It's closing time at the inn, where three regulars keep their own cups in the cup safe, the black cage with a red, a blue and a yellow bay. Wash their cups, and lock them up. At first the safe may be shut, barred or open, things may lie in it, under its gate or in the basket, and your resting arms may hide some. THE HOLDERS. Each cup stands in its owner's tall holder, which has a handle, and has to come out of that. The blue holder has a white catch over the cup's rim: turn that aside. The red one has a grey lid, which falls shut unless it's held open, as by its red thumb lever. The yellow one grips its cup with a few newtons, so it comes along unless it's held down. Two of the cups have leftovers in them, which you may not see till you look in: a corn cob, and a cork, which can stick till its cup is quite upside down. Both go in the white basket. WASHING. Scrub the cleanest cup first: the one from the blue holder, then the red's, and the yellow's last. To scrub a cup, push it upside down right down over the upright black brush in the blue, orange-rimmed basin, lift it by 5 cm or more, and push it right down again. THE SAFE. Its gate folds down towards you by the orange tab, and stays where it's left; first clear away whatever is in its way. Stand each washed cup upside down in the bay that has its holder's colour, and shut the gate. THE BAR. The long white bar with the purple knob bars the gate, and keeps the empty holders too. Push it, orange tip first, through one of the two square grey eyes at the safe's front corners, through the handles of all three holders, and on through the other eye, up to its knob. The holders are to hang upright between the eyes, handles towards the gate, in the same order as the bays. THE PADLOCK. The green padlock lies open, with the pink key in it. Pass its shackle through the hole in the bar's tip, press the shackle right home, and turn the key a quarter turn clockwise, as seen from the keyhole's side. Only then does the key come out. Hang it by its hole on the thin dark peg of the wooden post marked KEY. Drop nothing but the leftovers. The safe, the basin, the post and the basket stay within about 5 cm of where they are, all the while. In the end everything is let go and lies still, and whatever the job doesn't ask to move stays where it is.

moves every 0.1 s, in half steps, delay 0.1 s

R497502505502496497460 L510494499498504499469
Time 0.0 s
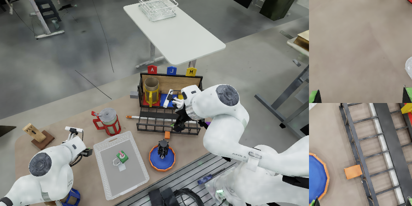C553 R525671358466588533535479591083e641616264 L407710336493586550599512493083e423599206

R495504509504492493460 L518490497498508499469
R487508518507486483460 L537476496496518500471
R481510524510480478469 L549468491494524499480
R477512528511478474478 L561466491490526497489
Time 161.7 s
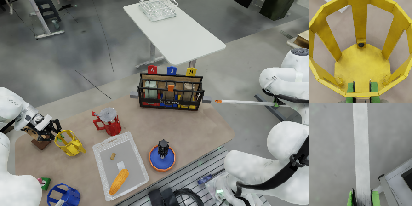C553 R671690392526597497491499400014e602600288 L381707347557579475460500408017e396628262

hold
hold
hold
hold
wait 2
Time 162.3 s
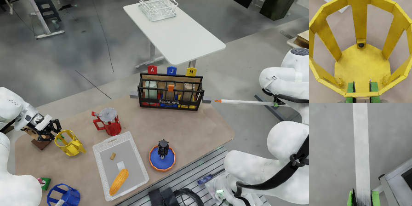C553 R670691392526597497491499400014e602600289 L381707347557579475460500408017e396628262

hold
R495498501
R490498501
R488496500
R488496497
R485496498
R487498499
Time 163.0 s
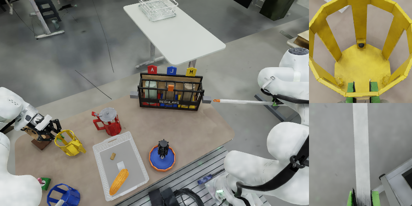C553 R668690392526596497491499400014e602600288 L381707347557579475460500408017e396628262

R487498499
R485500498
R485500498
R485498498
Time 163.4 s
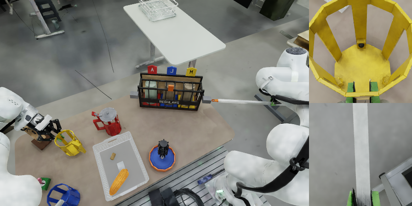C553 R665690393526596497491499400014e601601287 L381707347557579475460500408017e396628262

R487498499
R487498499
R485500498
R485500498
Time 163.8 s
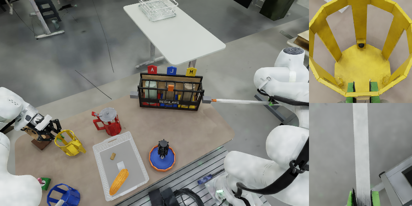C553 R664690393526596497491499400014e601601287 L381707347557579475460500408017e396628262

R485498498
R484498500
R485498498
R487500499
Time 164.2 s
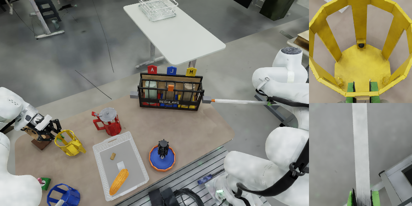C553 R661690393526596497491499400015e600601286 L381707347557579475460500408017e396628262

R487500499
R487500499
R485498498
R485498498
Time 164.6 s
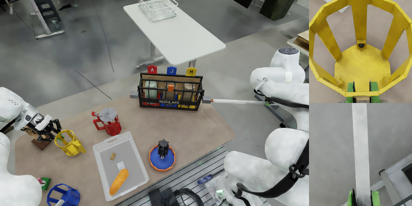C553 R658690393526596497491499400015e600601286 L381707347557579475460500408017e396628262

R485498498
R487500499
R492498498
R497498498
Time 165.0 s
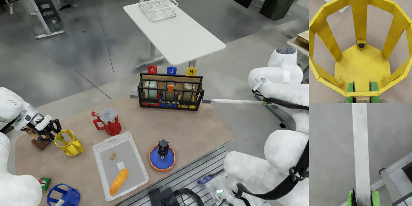C553 R656690393526596497491499400015e599601285 L381707347557579475460500408017e396628262

hold
hold
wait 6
R490500501 L506484501500498500490
R480500502 L510468503500496500490
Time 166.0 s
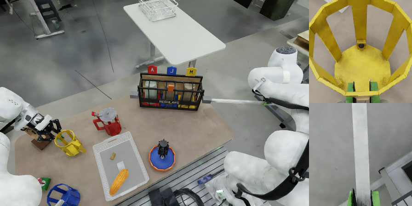C553 R656690393526597497491499400015e599601284 L381707347557579476461500408017e396627261

R464502502 L517444503500492500490
R458502501 L521434503500488500490
R460502502 L521436503500490500490
R461500503 L521440503500490500490
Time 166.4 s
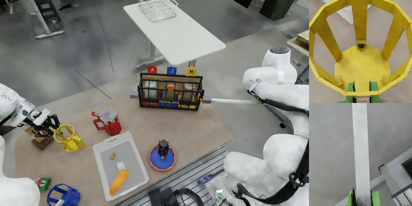C553 R649690394526597497491499400015e598602283 L384695348558579479466500406017e398624259

R461502503 L521438503500488500490
R457502503 L523432504500488500490
R472500500 L516456500500494500490
R474500501 L514460504500494500490
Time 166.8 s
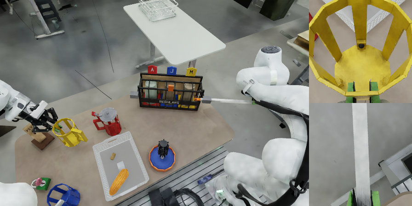C553 R640690395526597497491499400015e597602282 L388682349559579484473500404017e400620255

R466502503 L518450506498490499490
R453502505 L523426504500488500490
R471500502 L516450500500492500490
R474500501 L517462503500492500490
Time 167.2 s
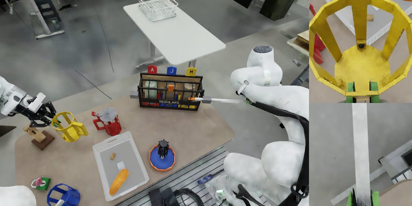C553 R632690395526596497491499400015e596602281 L392669350560579488480500402017e401617253

R463502504 L524454507498488499490
R451502504 L526436506500486500490
R447500504503500499490 L540448507500480500490
R441500505 L550470513501472498490
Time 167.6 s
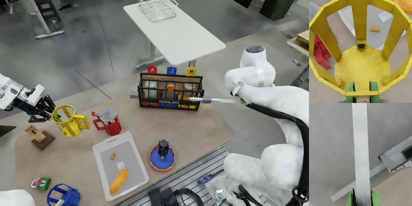C553 R624690396526597497491499400015e596602280 L397659351561579494491499400017e405614248

R430502505 L567490516503466499490
R432502505 L569498512502464501490
R436500507 L567504511500464500490
R433500507 L565506515501466498490
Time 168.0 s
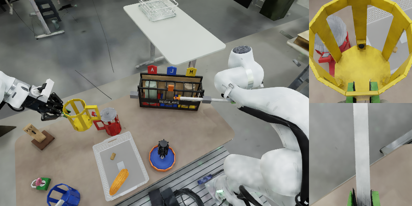C553 R609690397526597498492500400015e595603280 L411657355561579509516499401017e412607237

R432502509 L565502515503466499490
R433502507 L566502513502464501490
R438502508 L566502513500464500490
R439500509 L566504513500464500490
